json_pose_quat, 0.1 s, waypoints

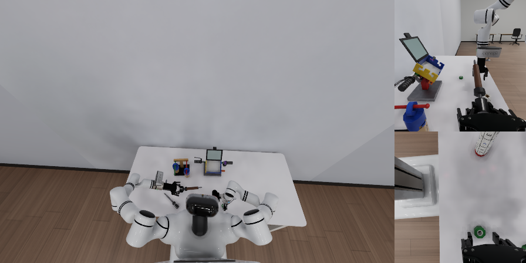R 196 -193 40, 0 0 -100, 100 -9 0, 47. L 273 121 162, -3 -91 -42, -100 4 -2, 26. Camera -102 11 1281, 63 -1 -78, -1 -100 0
{"right": {"position": [0.196, -0.193, 0.040], "rotation": [0.001, -0.737, -0.676, 0.003], "gripper": 0.047}, "left": {"position": [0.273, 0.121, 0.162], "rotation": [0.384, 0.581, -0.610, 0.379], "gripper": 0.026}}

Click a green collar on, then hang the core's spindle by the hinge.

{"right": {"position": [0.197, -0.192, 0.019], "rotation": [0.001, -0.736, -0.677, 0.002], "gripper": 0.048}, "left": {"position": [0.274, 0.121, 0.162], "rotation": [0.384, 0.581, -0.611, 0.377], "gripper": 0.000}}
